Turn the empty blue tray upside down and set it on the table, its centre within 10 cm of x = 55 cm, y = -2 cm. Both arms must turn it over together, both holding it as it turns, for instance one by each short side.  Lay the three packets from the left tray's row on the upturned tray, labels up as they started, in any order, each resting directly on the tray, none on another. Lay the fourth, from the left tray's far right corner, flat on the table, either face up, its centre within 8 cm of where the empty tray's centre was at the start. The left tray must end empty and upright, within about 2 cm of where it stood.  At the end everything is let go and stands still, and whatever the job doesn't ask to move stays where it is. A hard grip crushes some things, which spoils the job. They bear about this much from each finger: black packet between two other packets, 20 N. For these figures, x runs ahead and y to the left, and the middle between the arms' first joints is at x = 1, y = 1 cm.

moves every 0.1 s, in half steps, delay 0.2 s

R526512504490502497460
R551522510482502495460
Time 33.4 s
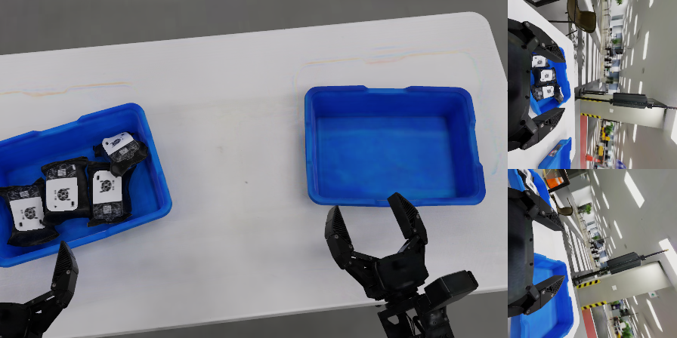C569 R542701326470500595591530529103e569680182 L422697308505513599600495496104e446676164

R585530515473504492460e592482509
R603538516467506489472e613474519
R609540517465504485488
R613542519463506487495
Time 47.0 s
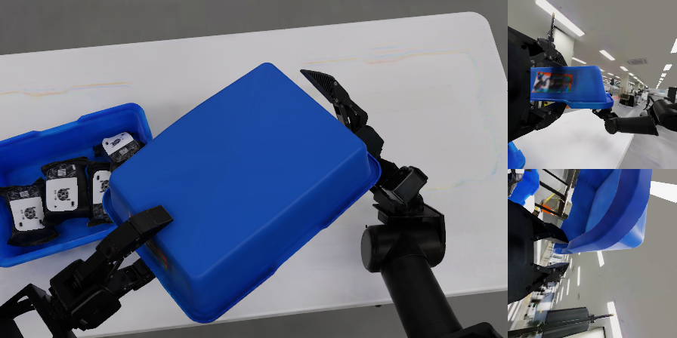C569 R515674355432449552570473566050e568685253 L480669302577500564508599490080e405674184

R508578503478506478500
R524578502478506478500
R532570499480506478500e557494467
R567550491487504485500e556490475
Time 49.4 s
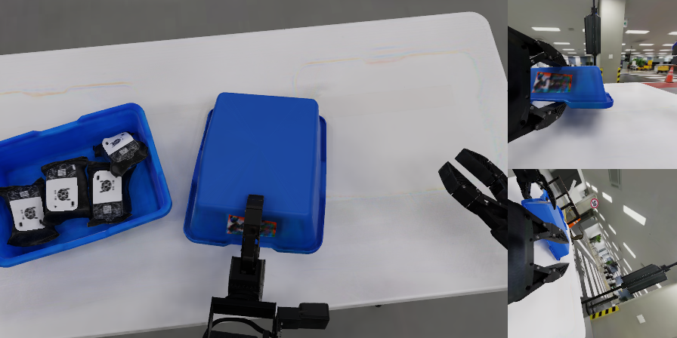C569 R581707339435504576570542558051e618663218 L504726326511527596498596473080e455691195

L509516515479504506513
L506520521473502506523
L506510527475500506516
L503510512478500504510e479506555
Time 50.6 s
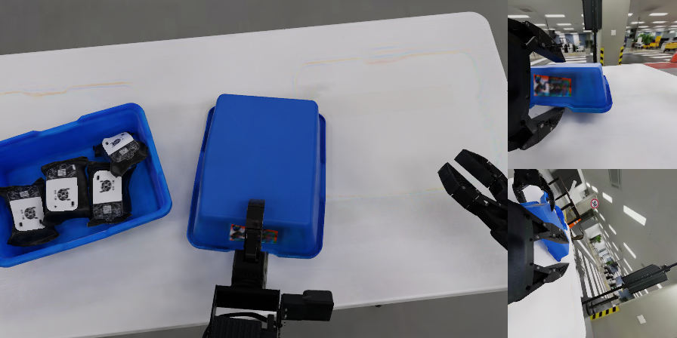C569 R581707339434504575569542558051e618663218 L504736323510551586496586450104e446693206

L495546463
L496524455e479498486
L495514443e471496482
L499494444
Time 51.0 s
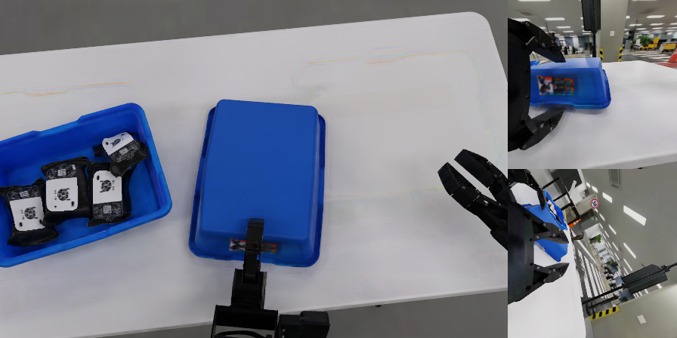C569 R581707339434504575569542558051e618663218 L504744317510549587495587451104e444693204

L498484446
L499490466
L501502484
L498506494
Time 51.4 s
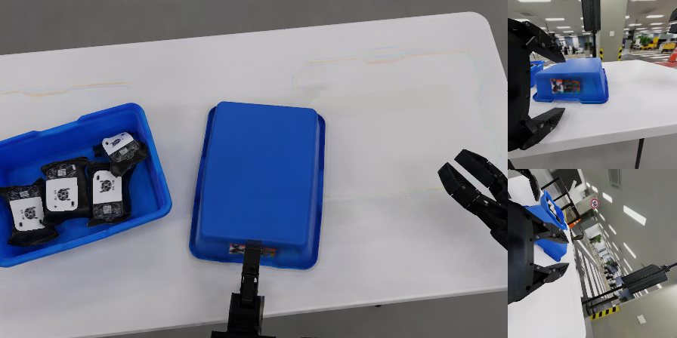C569 R581707339434504575569542558051e618663218 L503742308510549587494587451104e440692200

L498506494
L498506494
L498504494
L498504496
L500504496
L500504496
L480480500492504501500
L461454507484508503500
L446426518484510503500
L442418521484510503500
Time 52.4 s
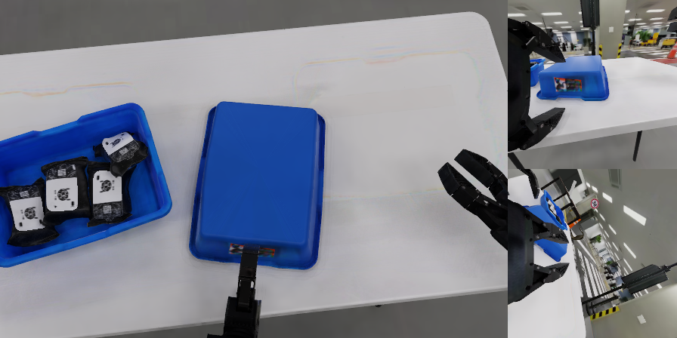C569 R581707339434504575569542558051e618663218 L501740306511554583493584446104e436691200

L442426525486500497477
L445432530487490489477
L449456532490474477481
L451468540497458468492
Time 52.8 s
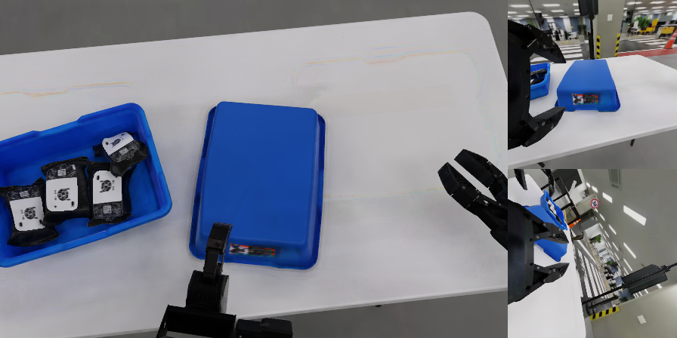C569 R581707339434504575569542558051e618663218 L490727310515564575492577436095e424689205

L459484537497450462500
L459488535497446460500
L457492535495446459500
L459494535495446459500
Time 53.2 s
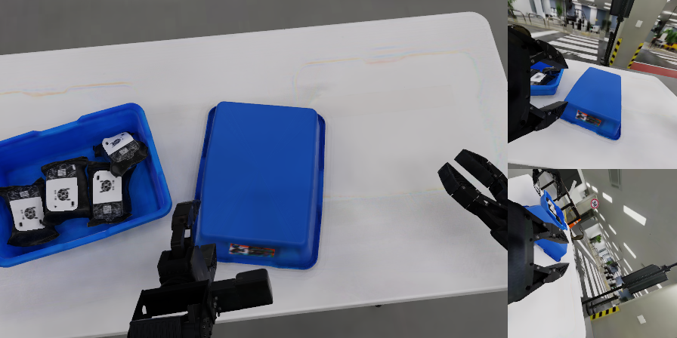C569 R581707339434504575569542558051e618663218 L480720318508564577530572437081e432691205

L457492539497444460500
L459492537497444460500e571502538
L457494537497446460500e535500565
L458488543499448460500
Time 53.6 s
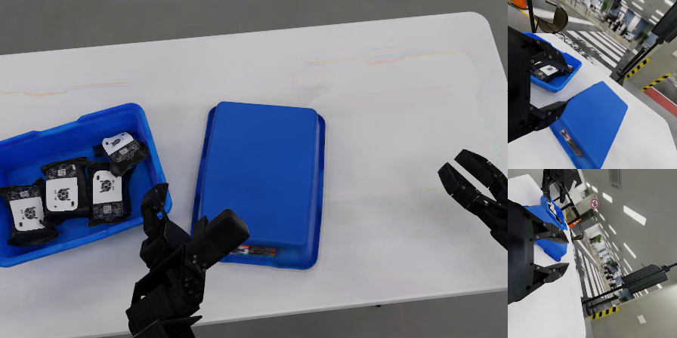C569 R581707339434504575569542558051e618663218 L472718325496565576571556457081e449693207

L452492550499446460500
L443500558497444460500
L428516566496438455500e463488579
L411524579494426447500e455484585
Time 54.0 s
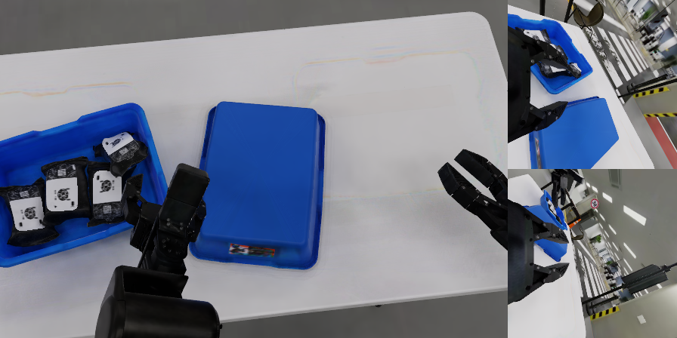C569 R581707339434504575569542558051e618663218 L465719332488568573592535483081e451692219

L394530590495416439500e455482589
L378536594491406433500e456476593
L368540590490402431500e462474591
L371544582487406433500e469472588
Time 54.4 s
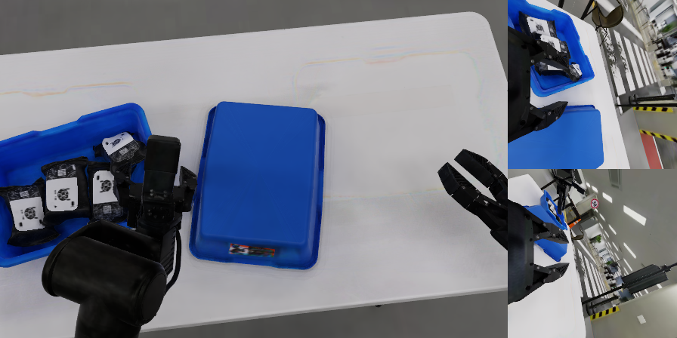C569 R581707339434504575569542558051e618663218 L459723342484570570598520503081e447691228

L406536550488434453500e479478560
L455518516493474483500
L498506502
hold
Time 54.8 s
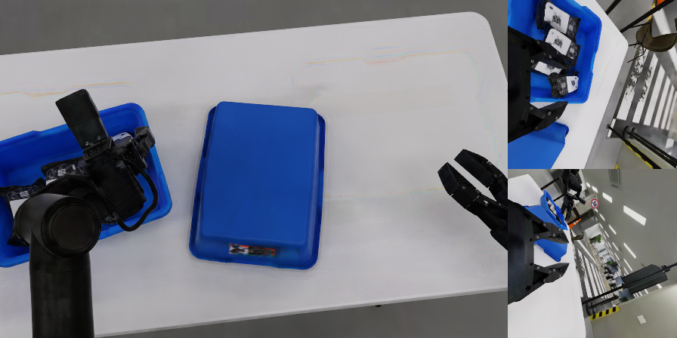C569 R581707339434504575569542558051e618663218 L442728354479579557588490546081e443687240

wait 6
L497514508492504497500
L493526513487506493500
L486538521483504491500
L484550523481504490500e453464556
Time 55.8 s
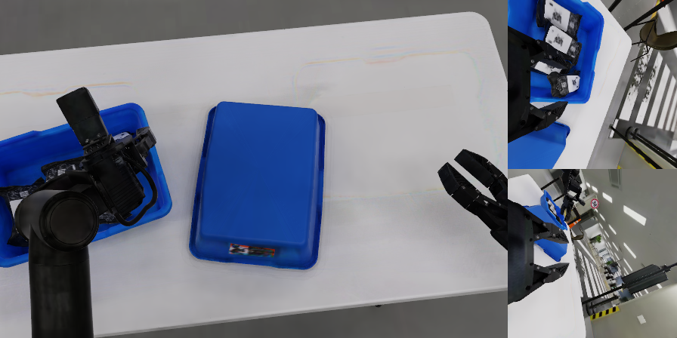C569 R581707339434504575569542558051e618663218 L442731355481582555589490545081e442686242

L485546511487504493500e447474532
L478538500
L489534493
L483534489
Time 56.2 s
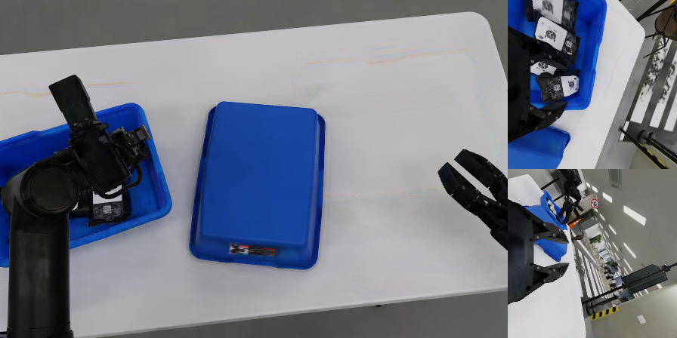C569 R581707339434504575569542558051e618663218 L439740358487587547589489544081e435681250

L485530489e467498489
L491520493e464496495
L492510495500500504460
L498502498500500502460
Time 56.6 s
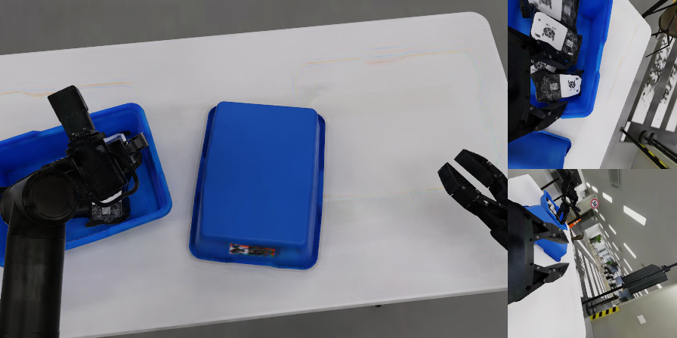C569 R581707339434504575569542558051e618663218 L437745357488588547589489544081e431681248

L500500500500500500460
L498502498500500500460
L498502498500500500460
L498502498498500500460
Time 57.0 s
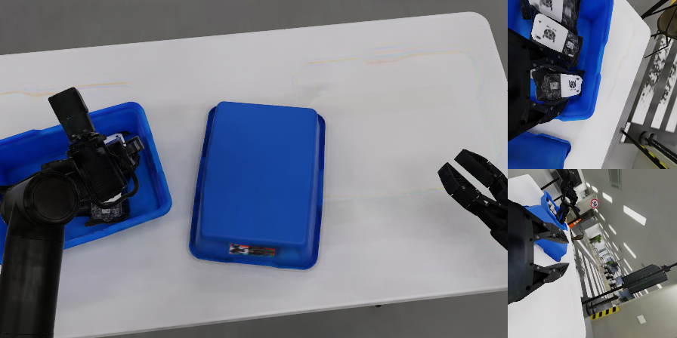C569 R581707339434504575569542558051e618662218 L437746357487587547589490544068e429681248

R480496496492500505540 L498484494502500500490
R462494495483500511540 L499468492504498498490
R439488489475498516536 L501446490508498497490
R427486488468498519518 L501430488512496495490e477510468
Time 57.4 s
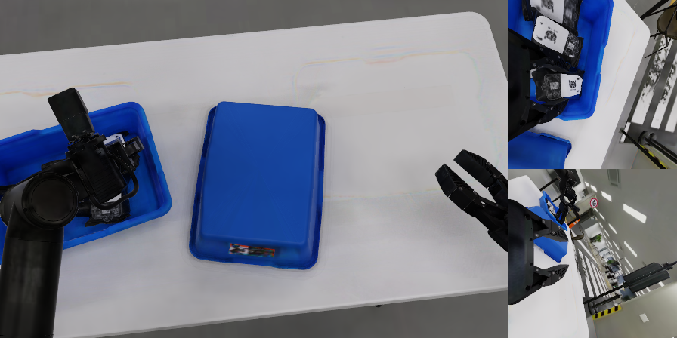C569 R579707339435506575569546556069e619661217 L437744356487587547589489544068e429682247

R413480485464498523507 L514422481515494487490e477514458
R409480483462498525500 L526420476515492483490
R407480482462496525500 L550418472518488473490
R409480485462496523500 L567416471519486465490
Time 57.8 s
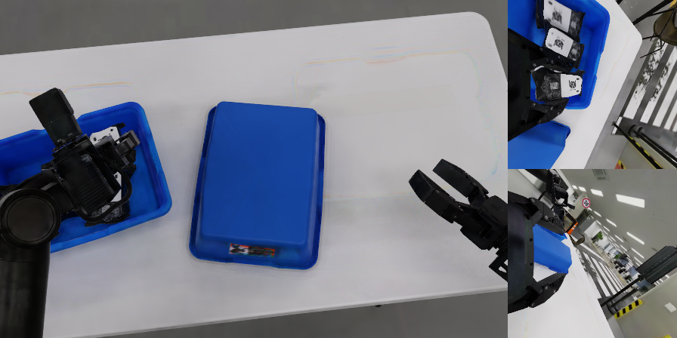C569 R565705337433514573560568542096e622656216 L439730353491584554586480546068e427684240

R409478487462498523500 L573428468518486457490e509520441
R405476486462498525500e489520511 L571434468516486453490e499516440
R405478484462496527500e483530513 L569454466512490451490
R407476486464498527500 L571462468511494445490
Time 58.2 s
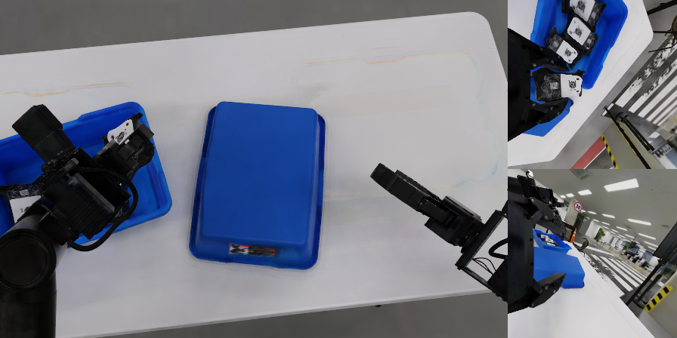C569 R547703334430523567546587519096e623655218 L452715347506577564572452550068e431689230

R409478489464498525500 L561470469509494443490e509510437
R405478486462498525500 L559472471509492443490e501506436
R407478486462498525500 L561476469509494445490
R405476486462498527500 L565476467509494443490
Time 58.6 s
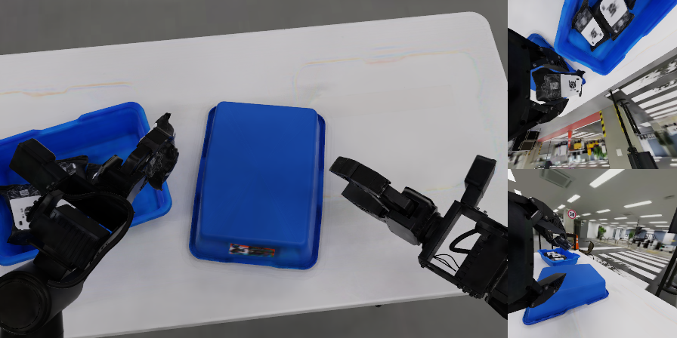C569 R529700331425528559530595492096e618662221 L466706341531563571544424548068e434692218

R413480489464498525500 L559476471507494442490e515500439
R417480489468498523500 L554478472507494444490e501496444
R431482490472498518500 L548484474506496456490
R443484491477498514500 L542488477503498466490
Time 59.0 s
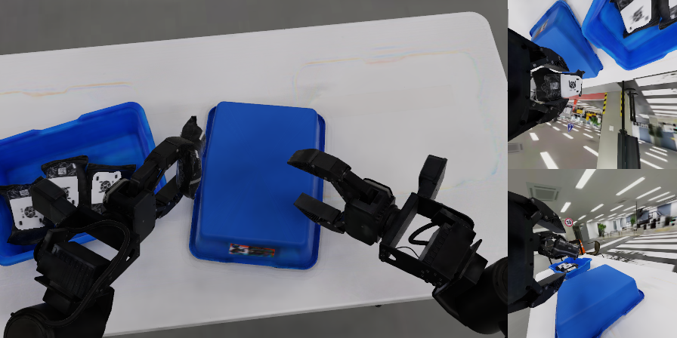C569 R512697329419530551513593466096e612670225 L479700336550541576507410543068e438692206

R470488496489500509500 L523492488502498480490e493496483
R488494497 L508498495500500494490e480498494
hold
L502496500
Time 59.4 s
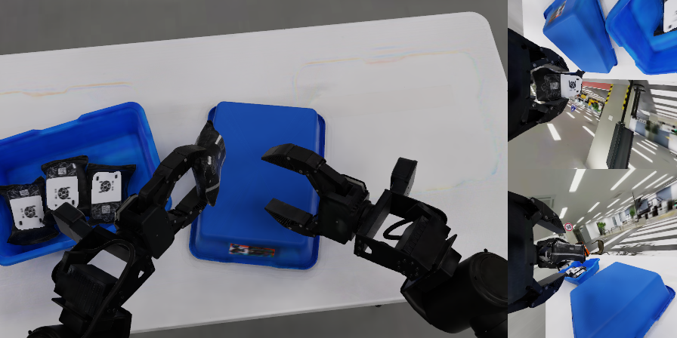C569 R503695327416529546506589455096e606674228 L485698333555529578488410541068e439692200

L502496500
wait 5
R487504507498500500500
R477508514496500498500
R462514523 Le462494503
R453518530496500498500 Le448492504
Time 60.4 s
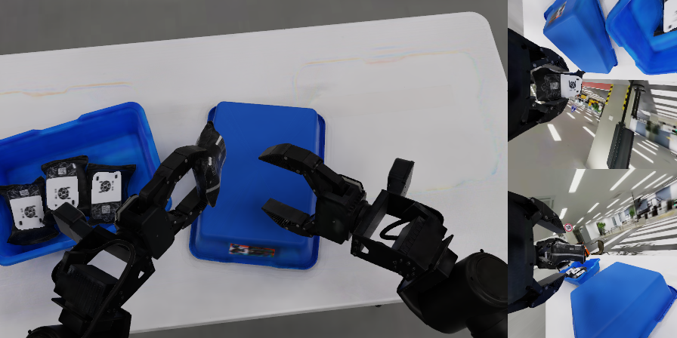C569 R501696328416530546506588454096e605676228 L485698333556529578488410541068e437691200

R447522530
R449518532
R451520530 Le472494504
R451520530 Le465492505
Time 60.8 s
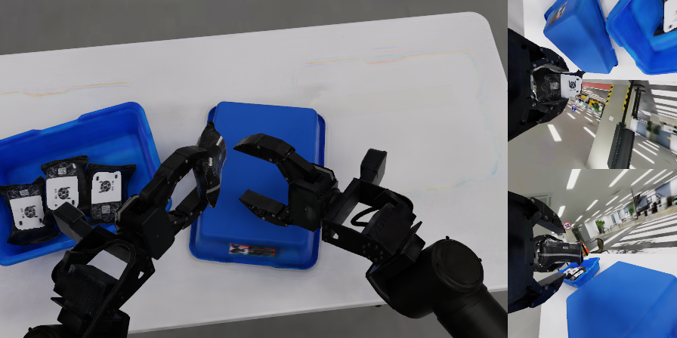C569 R492699333417531546506587452096e597680234 L486698333556529578489410541067e430690200

R462516523
R472510518
R489506511500500500460
R498502506500500500460 Le488496503
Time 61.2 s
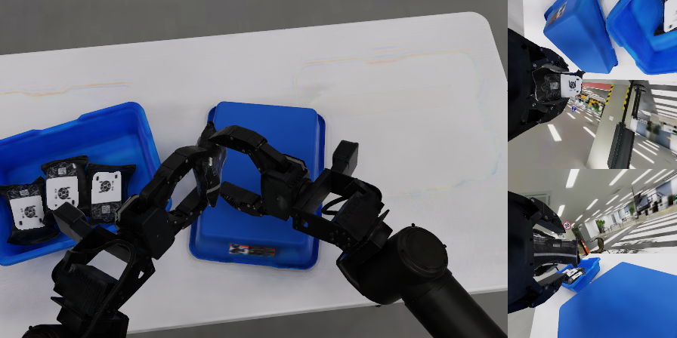C569 R483703338417532545507587452096e590683240 L486698333556529578489410541067e427690201

R502500504500500500460 Le488496503
R500500502500500500460
R500502502500500500460 L502496498
R500502502498500500460 L502496498
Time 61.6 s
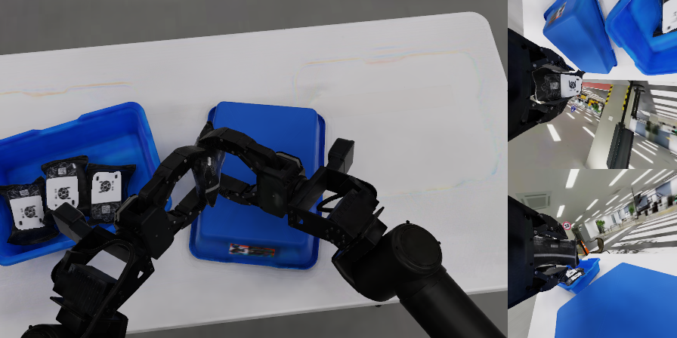C569 R482703339417531546506587452071e588683241 L485699333556529578488410542067e425689201

R502502502498500500460
L502498498500500500526
L504496498500500500526
R502504502 L504498498500502500523
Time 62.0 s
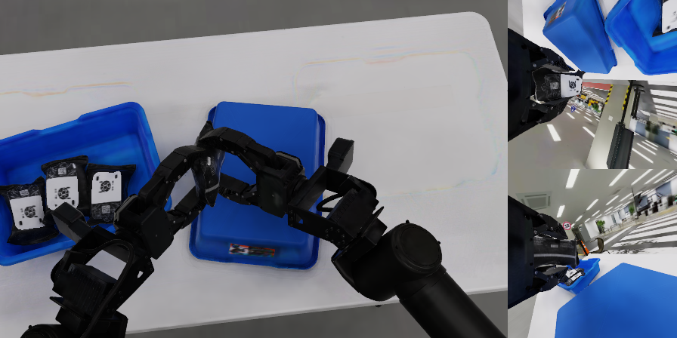C569 R482703339417531545506587452071e588683241 L485698333555529578489410542068e425689201

L500504500500500500510e492498501
R511504513500500498490 L485500485
R522508526500500496490 L473496468
R545512536503498486490 L458490452498500504500
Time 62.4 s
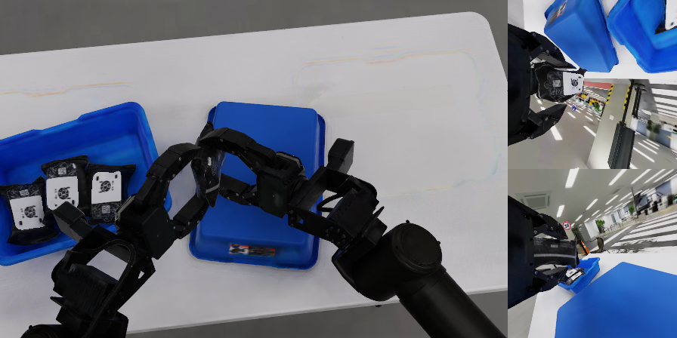C569 R482703339417532545506587451071e589683241 L486697332556528578488409541092e424689200

R563512539506496476490 L450488444500502506500
R583508537509494463490 L447496456499506516489
R592506530512492451490 L448510472498510528489
R594500526512490447490 L450518494497514540491
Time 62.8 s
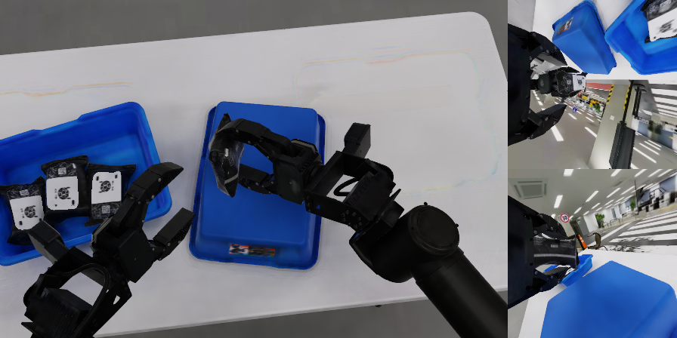C569 R492707344420542544519586453071e593679246 L479695323557530577492409541092e417684193

R591498521512488447490 L453528506496518548500
R593502522513488445490 L453528516500520550500
R593504520513488445490e526462524 L452532518498520552500
R593510522512488447490e520466522 L455534516498520552500
